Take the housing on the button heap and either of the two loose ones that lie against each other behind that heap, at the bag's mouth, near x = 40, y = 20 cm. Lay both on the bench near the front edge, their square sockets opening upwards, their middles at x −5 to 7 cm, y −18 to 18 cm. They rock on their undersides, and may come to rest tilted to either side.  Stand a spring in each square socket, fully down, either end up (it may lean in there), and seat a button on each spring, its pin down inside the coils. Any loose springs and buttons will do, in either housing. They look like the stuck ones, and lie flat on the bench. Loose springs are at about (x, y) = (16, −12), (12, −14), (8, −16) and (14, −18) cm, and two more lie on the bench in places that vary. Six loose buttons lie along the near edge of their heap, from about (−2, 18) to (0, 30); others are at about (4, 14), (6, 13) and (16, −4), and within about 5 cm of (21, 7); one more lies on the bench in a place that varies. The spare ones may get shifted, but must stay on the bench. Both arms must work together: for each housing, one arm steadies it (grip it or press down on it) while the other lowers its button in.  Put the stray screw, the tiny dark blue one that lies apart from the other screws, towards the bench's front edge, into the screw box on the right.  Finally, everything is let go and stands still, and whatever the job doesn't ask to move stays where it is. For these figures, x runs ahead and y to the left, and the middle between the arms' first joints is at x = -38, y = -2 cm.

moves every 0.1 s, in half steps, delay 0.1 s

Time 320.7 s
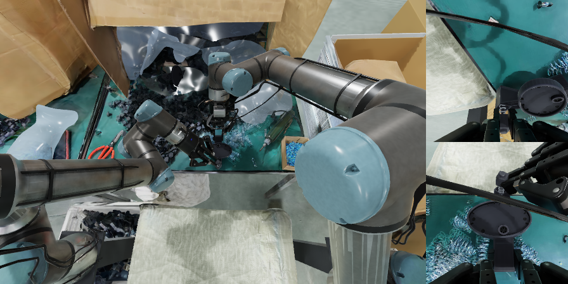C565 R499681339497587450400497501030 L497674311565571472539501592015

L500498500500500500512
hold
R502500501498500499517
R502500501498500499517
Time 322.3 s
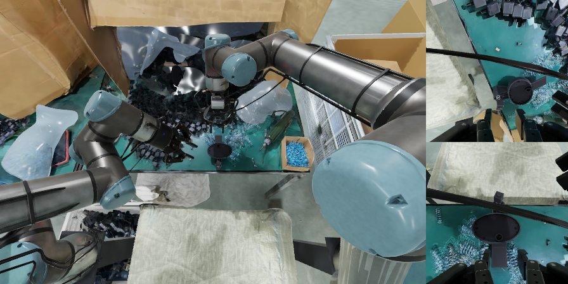C565 R498663339498591459400498501038 L475650314557582500525483595038

R489404501528500497493 L345408516545470527509
R489400501530500498493 L338406515547468528507
R492422501523500498493 L375428511536476522508
R492420501524500499500 L372426512536474522500
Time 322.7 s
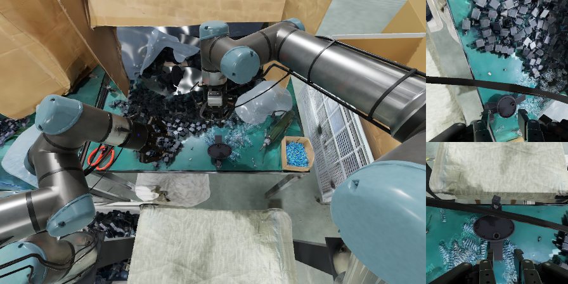C565 R497652339499595469400499501030 L457639315546586522516467593047

R494444501516500500500 L410448509506442502500
R497460500513500500500 L437466505478406482500
R498476499507500501500 L463482504455374461500
R498486499 L480492502440354446500
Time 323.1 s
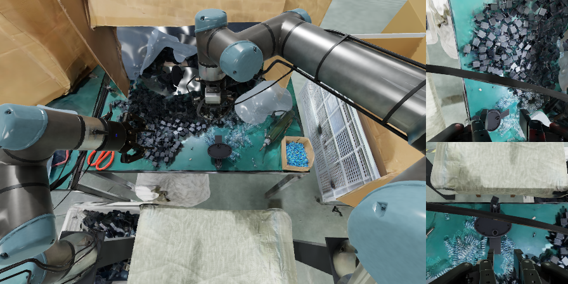C565 R496645340499597475400499501031 L447633316539586534490467594047

R498492499 L492498501432342437500
R500496500 L496500499429336435500
L498502499426332432500
L498502499423326430500
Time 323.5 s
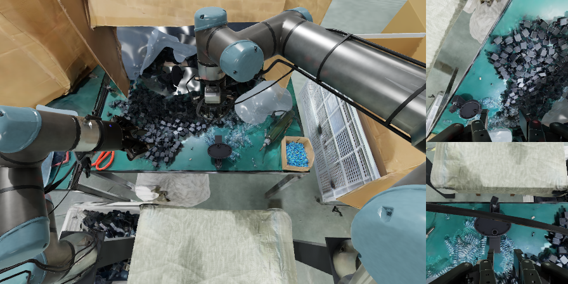C565 R496645339499597476400499501031 L446632317538586535433499574047

L500502500420320427500
L500504500418314423500
L500504500434350439500
L500504500448384453500
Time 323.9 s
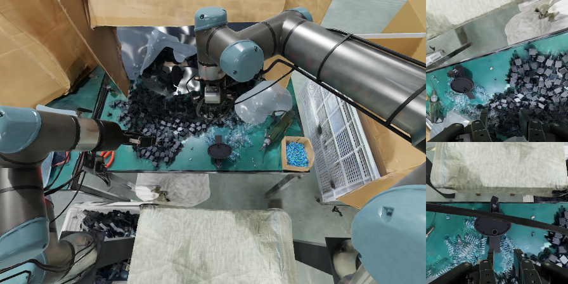C565 R496645340499597476400499501031 L446632316538586535407533519047

L500502500465418467500
L500502500478452480500
L500502500489476491500
L500502500494488495500
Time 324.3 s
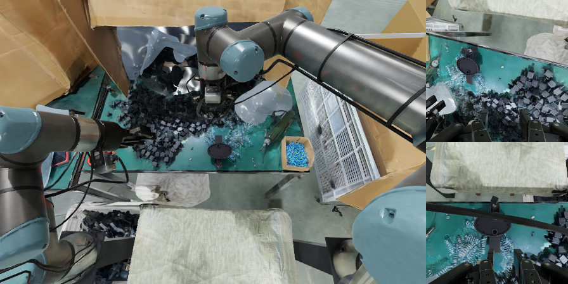C565 R496644340499597476400499501031 L446632317538586535412545483047

hold
hold
hold
hold
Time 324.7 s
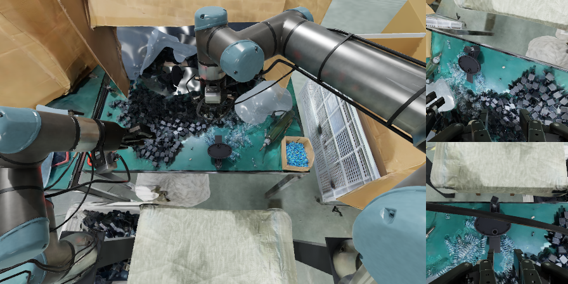C565 R496645340499597476400499501031 L445632317538586535413546481047

R493508499501502498500
R478532498505510497500
R453568495511522493500
R426608489517534488500
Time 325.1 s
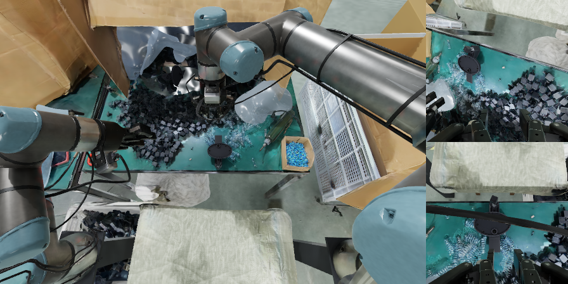C565 R495646340499598478400499503031 L445633317538586535413546480047

R404640481523546488500
R390662470527554489500
R385668461530558491500
R391662453531558494500
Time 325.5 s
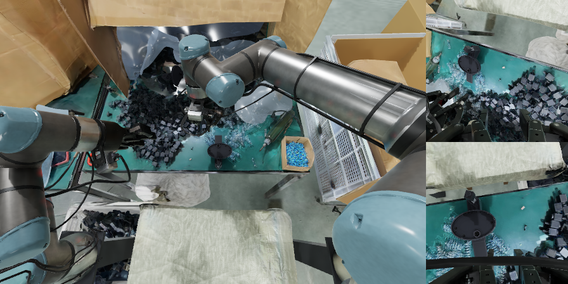C565 R483663337500599488403503522031 L446633317538586535413546480047

R405642451525552497500
R428610459521542499500
R453574469513528500500
R472546480507516501500
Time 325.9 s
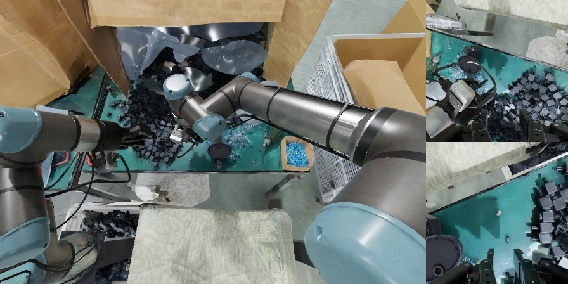C565 R473678332500600498409501542031 L446633317538586535413546481047

R486526489503508500500
R492514494
R495508496
R497504497
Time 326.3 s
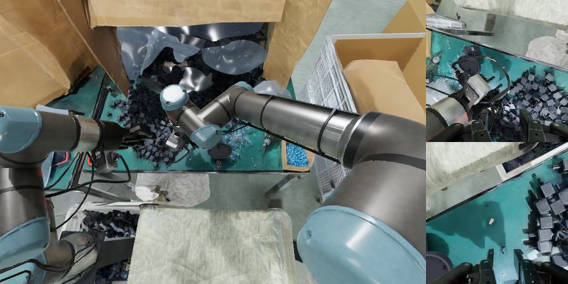C565 R471681331500600499411500545031 L446633317538586535413546481047

R498504499
hold
hold
R498514499500496500488
R498524499500492500488
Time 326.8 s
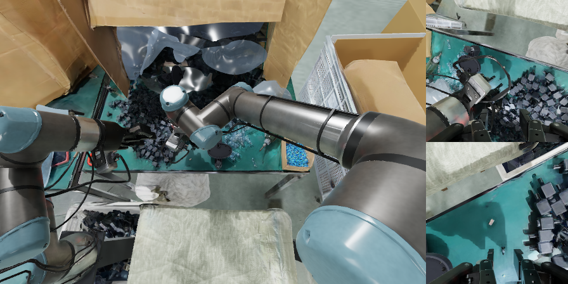C565 R471682331500600499411501545031 L445633317538586535413546481047

R498526499500492500488
R500530497500494500490
R500530497
R501526498
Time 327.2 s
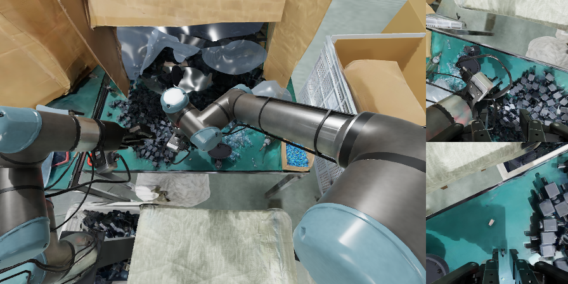C565 R471684331500600500409500543018 L445633317538586535413546481047

R500522500
R500516500
R500510500
R501506498500500500482
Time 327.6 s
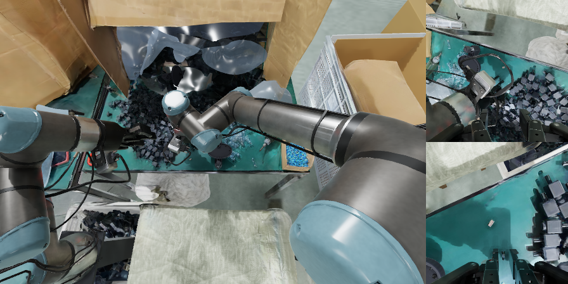C565 R471687331500600500409500542018 L445633317538586535413546481047

R501504498500500500482
R501504498500500500482
hold
R500502500500500500495
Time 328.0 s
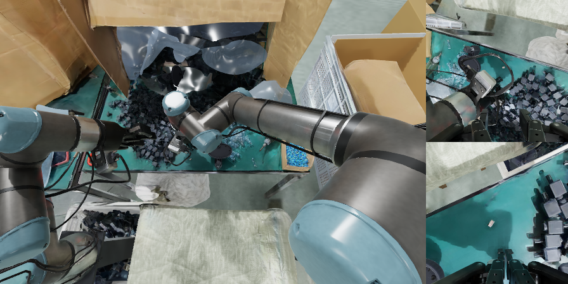C565 R471687331500600500409500542005 L445633317538586535413546481047

R500500500500500500495
R500460500500500500495
R500422500
R500422500
R497430500
R497454500
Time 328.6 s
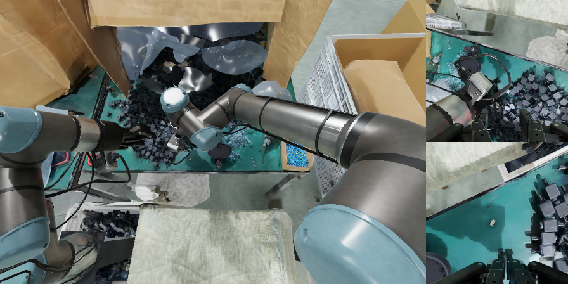C565 R471681331500600499409501542005 L445633317538586535413546481047

R499474502
R499484502
R499488502
R499490502
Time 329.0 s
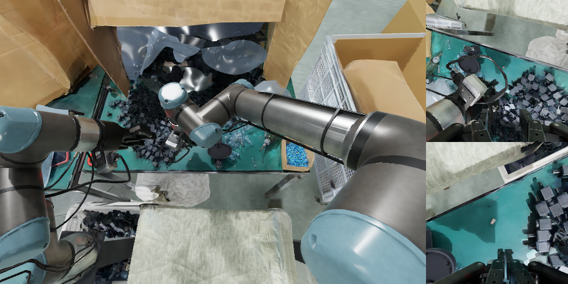C565 R471678331500600499409501542005 L445633317538586535413546481047

R499492502
R499492502
R497492500
R499492502
R497492500
R499492502
R499494502
R499494502
R499494502
R497494500
R499494502
R497494500
R499494502
R499494502
R499494502
R499494502
R497494500
R499494502
R499496502
hold
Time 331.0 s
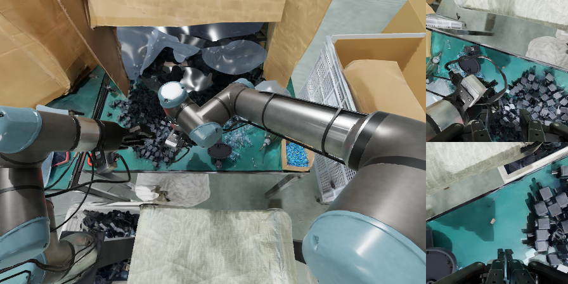C565 R471677331500600500409500542005 L445633317538586535413546481047

hold
R515494507500504500495
R562484525500520500495
R633468546500544500495
R717456563500572500495
R692462553500564500495
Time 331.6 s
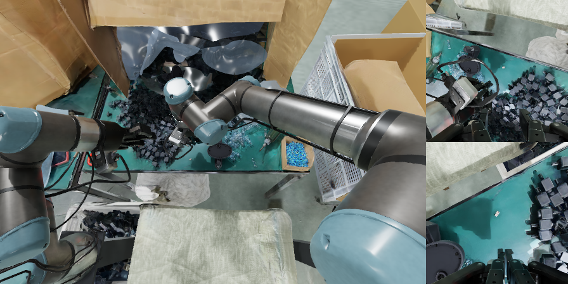C565 R480675335500600500414500552005 L445633317538586535413546481047

R749456548500582500495
R797456528500600500495
R748466516500584500495
R789470490500600500495
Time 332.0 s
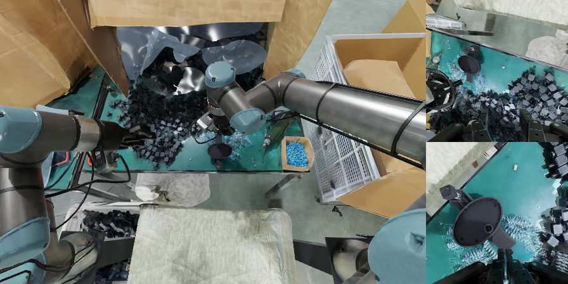C565 R511669341500600500438500578005 L445633317538586535413546481047

R712482484500576500495
R746486458500592500495
R764496429500604500495
R715500435498586499495
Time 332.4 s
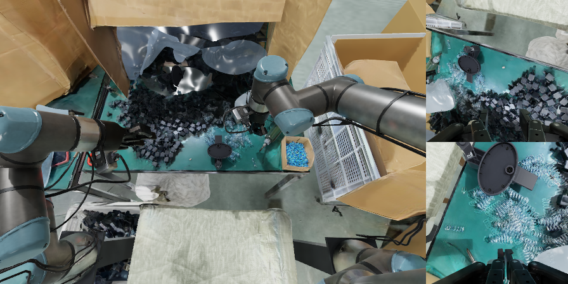C565 R540666338500600500470500595005 L445633317538586535413546481047

R718508412498592499495
R697518400500590500495
R677522396500586500495
R637522411500570500495
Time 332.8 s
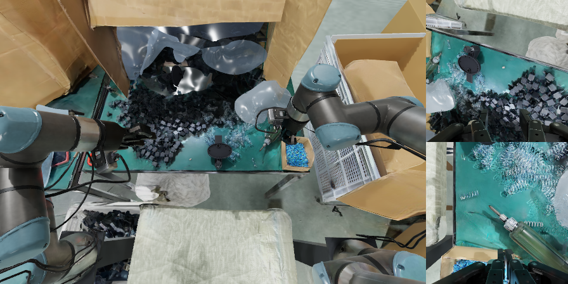C565 R566667328500600500508500600005 L445633317538586535413546481047

R591518435500548500495
R551514459499528502495
R526508477499516502495
R513506487499508502495
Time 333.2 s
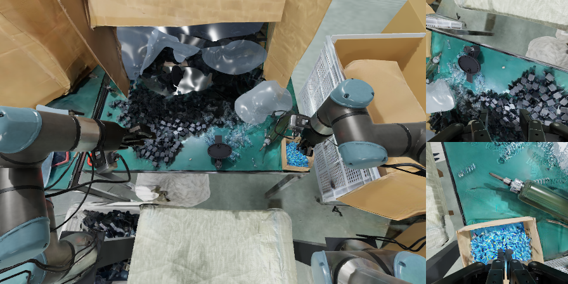C565 R577668321500600500527500596005 L445633317538586535413546481047

R505504494
R504504495
R501504496
R500504497
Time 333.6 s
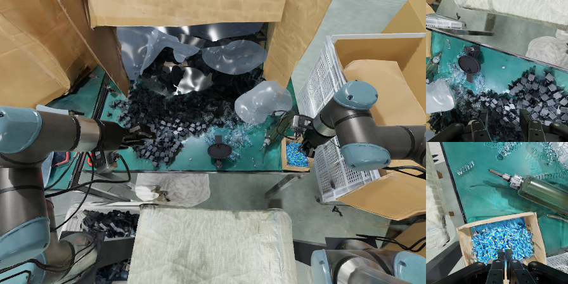C565 R578669320500600500529500596005 L445633317538586535413546481047

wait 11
L504500508501498498500
L512498533504488498500
L523494573505474497500
L534494620508456491500
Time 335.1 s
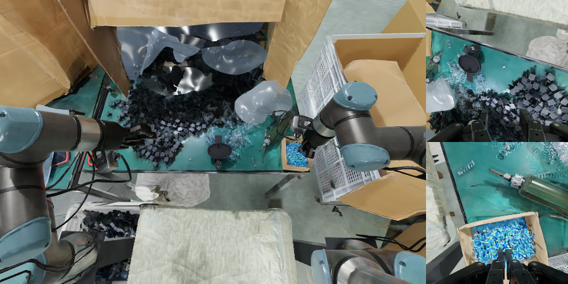C565 R578669320499600500529501596005 L446633319537585537414546479047

L545498670510440488500
L548508714515424481500
L544524750518412478500
L532524701515428481500
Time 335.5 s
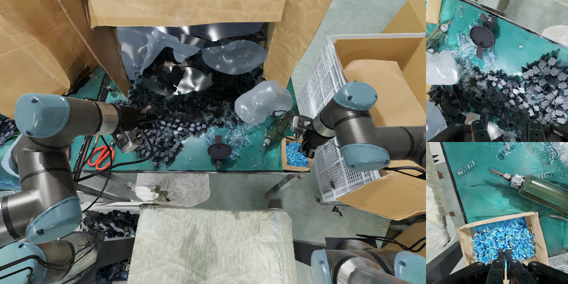C565 R578669320499600500529501596005 L452633339530582549425552460047

L521542718516422477500
L505562731519418474500
L489586754524410471500
L485574702520428475500
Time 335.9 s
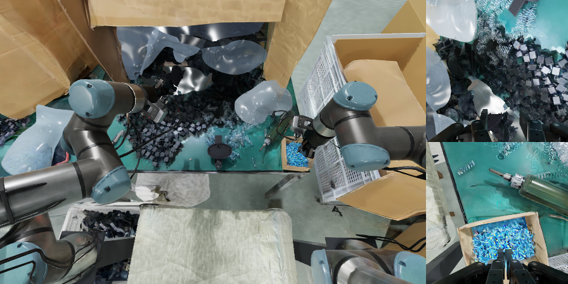C565 R578669320499600500529500596005 L454638366519575563447562442047

L470590702523426472500
L453604691524426473500
L438616687527426470500
L430620672526428472500
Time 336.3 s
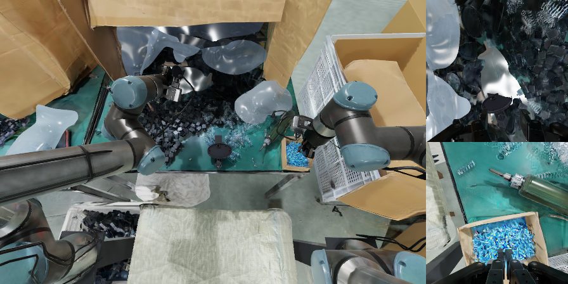C565 R578669320499600500529500596005 L451649391505567574474572436047

L428612642523440475500
L441588604518454481500
L459560567513470487500
L474536538508482494500
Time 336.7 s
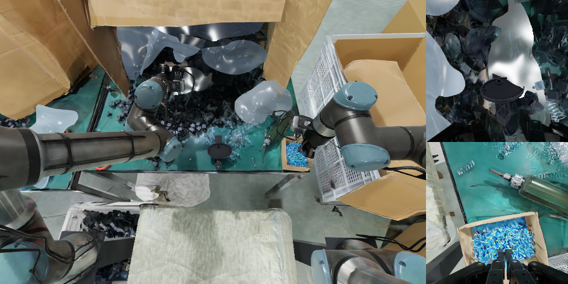C565 R578669320499600500529500596005 L443662407493560580496580440047

L486518520504490495500
L492508509
L496504505
hold
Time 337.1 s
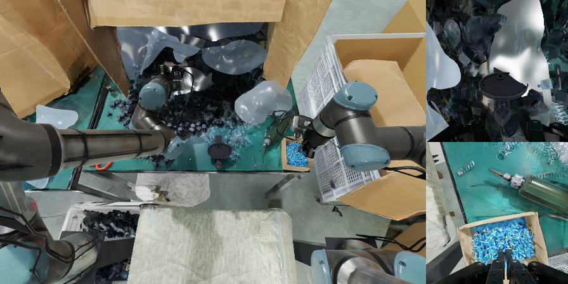C565 R578669320499600500529500596005 L442664409491559580500581441047

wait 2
R500512500 L498504506
R500524500 L497508513
R500536500 L496512517
R500544497 L496516520501500498500
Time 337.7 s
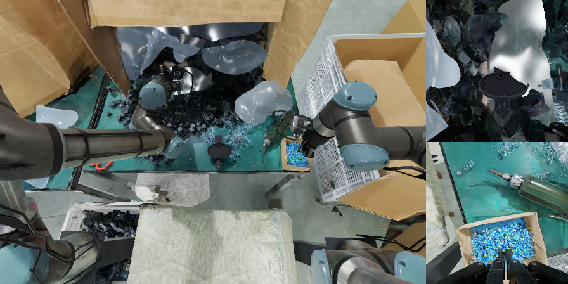C565 R578670321499600500529500596005 L441665410490559580501581441047

R500548497 L498516522
R500548497 L498516522503498497500
R500544497 L497520526
R500538497 L497522529
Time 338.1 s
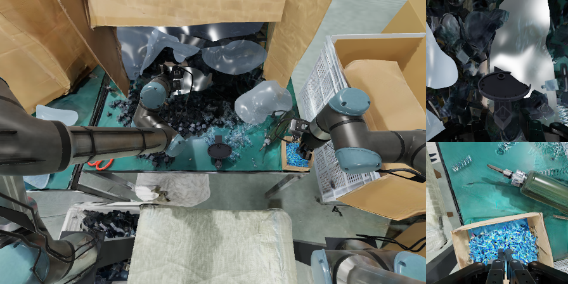C565 R578676321499600500529500596005 L441667413491558581502581441047

R500534497 L498526534
R500524497 L497522529
R500518497 L498518524
R500514497 L499512517
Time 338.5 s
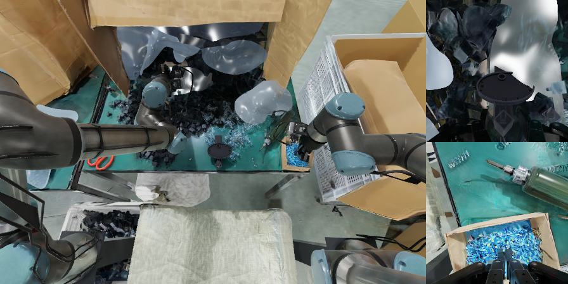C565 R578679321499600500529500596005 L440669417490558581503581442047

R500512497 L498508512
R500510497 L499504507
R501508498500500500523 L500502503500502500460
R501506498500500500523 L502502501499502502460
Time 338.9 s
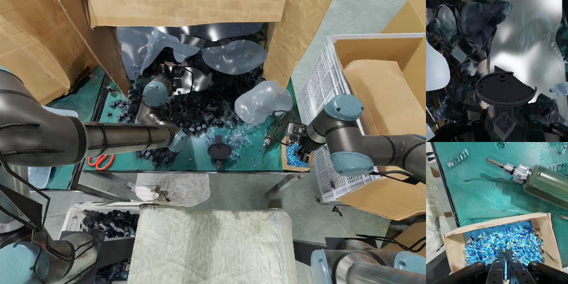C565 R578680321499600500529500596005 L440670418490558581503581442047

R501504498500500500523 L500500500499500502460
R500504497498500499523
R500502497498500499511 L500500500500500500460
L500500500500500500468
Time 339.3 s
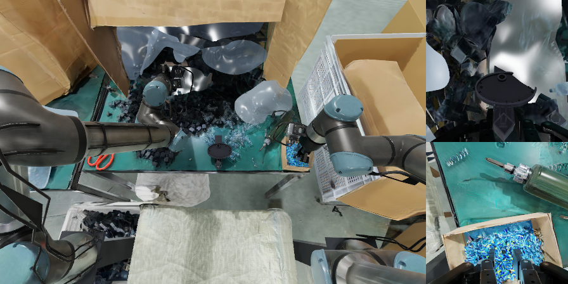C565 R578680321500600500529500596028 L440670418490558581502581442032

R497454497 L505458481500500500468
R494406498 L509416464500500500468
R457380493517500504500 L511388426
R422370485534500509500 L516372395
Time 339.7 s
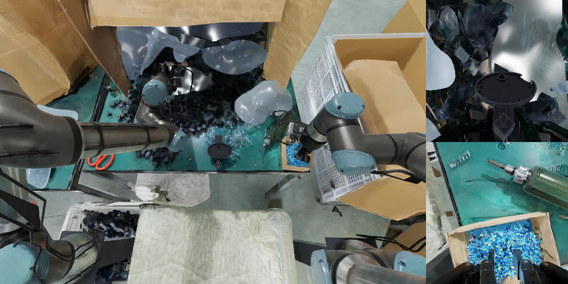C565 R577674320500600500529500596029 L441665416490558581502581442032

R384374478548500514500 L515372370
R401406479541500513500 L512404394
R387412475545500514500 L511406385
R417438482532500511500 L506434417505474463490
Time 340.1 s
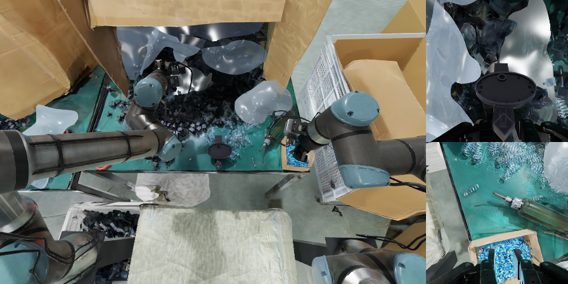C565 R565660318496598518530485594029 L442651402490558581503581442031

R440458485523500506500 L504454441509446425490
R465476489513500503500 L503472464513420389490
R482488493506500502500 L502486481516404366490
R493496497 L500492490519394353490
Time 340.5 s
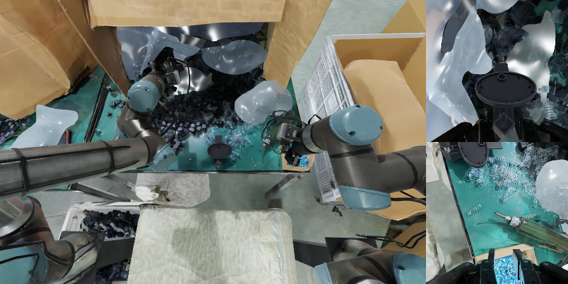C565 R559655317493596527530476592029 L443646396490558581541576450031

R496498499 L502494494520390346490
L501496496519386340490
L500496497520382336490
L501496498515406368490
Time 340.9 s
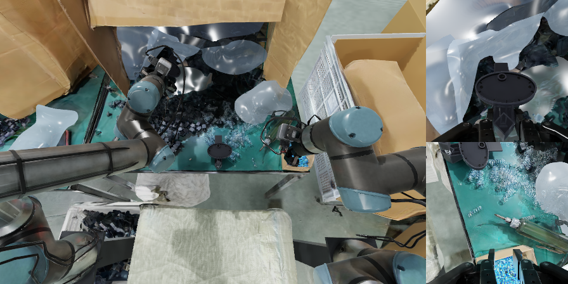C565 R558655317493596527530476592029 L443646395490558581590540482031

L501496498511430401490
L501498498507452434490
L501498498505474463490
L501496498502486481490
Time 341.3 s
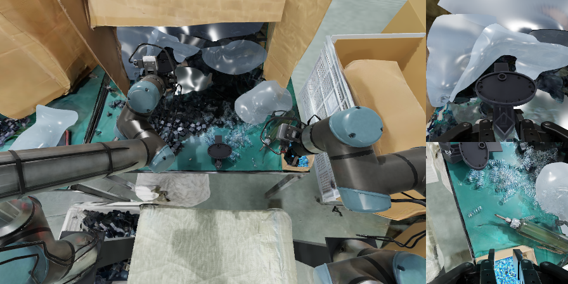C565 R558655317492596527530476592029 L443646395490558581599502510031

L501496498502494491490
hold
hold
hold
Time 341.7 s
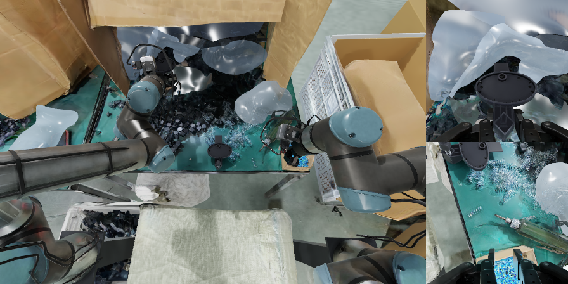C565 R558655317492596527530476592029 L443646395490558581599499513031

hold
R499502502
R496508505503504500500
R490516512506510502500
R482526519509518505500
R475540524512526507500
R469550526514532511500
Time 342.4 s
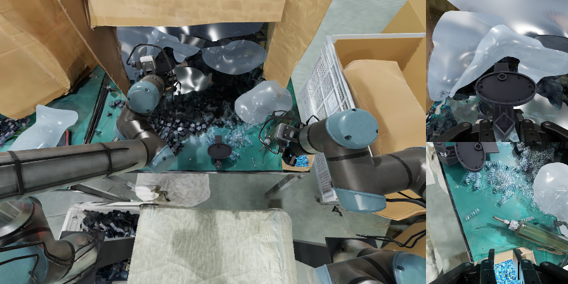C565 R556657319493595530535474590029 L443645395490558581599498513031

R462558528517540514500
R456564526520544519500
R451566522522550523500
R447568514523552529500
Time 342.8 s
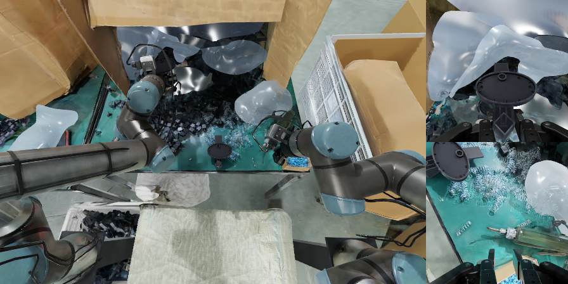C565 R552664322492592538551471581029 L443645395490558581599498513031

R447566506525554533500
R447562496524556537500
R450556485524554540500
R452550476523554542500
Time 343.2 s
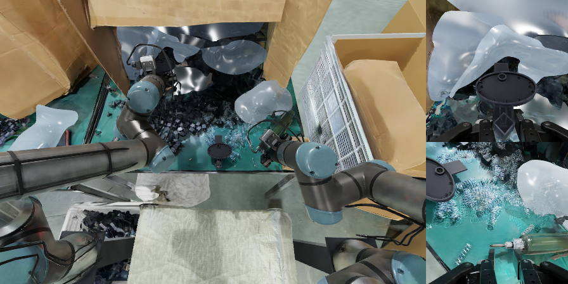C565 R545672323490586549572472564029 L443645395490558581599498513031

R458542469522552543500
R462536464520548545500
R467528458517546545500
R473520457516540544500
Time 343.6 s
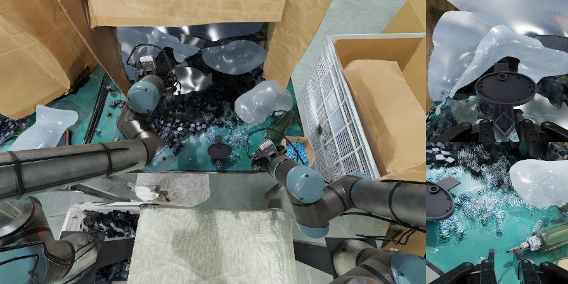C565 R540677320487579560588481545029 L443645395490558581599498513031

R478514457513536541500
R483510461511530537500
R488506467509524530500
R492504475508518522500
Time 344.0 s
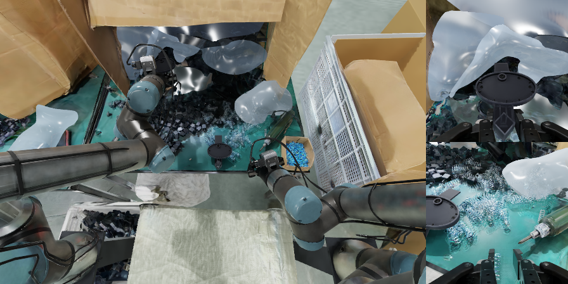C565 R537678315483573566595495531029 L443645395490558581599498513031

R495502483504510514500
R499500489502506507500
R501500493
R503500497
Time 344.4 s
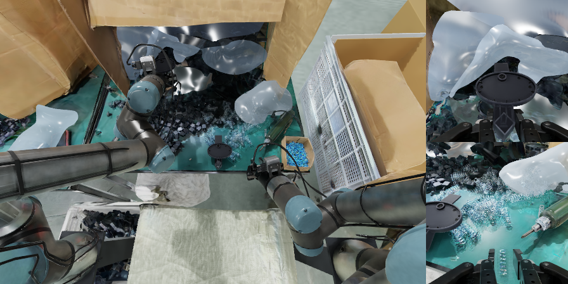C565 R536678313482571568596500527029 L443645395490558581599498513031

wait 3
L512510482498504499490
L548532431496512499490
L589566356493524499490
L623596270490536500490
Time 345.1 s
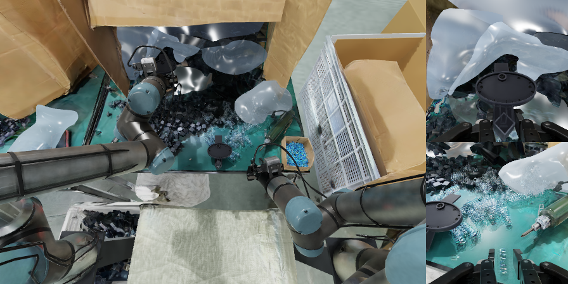C565 R536679313482571568596500526029 L446648391493559580599498510031

L603584297490532500490
L599600245489540501490
L564572307492530501490
L555584264492536501490
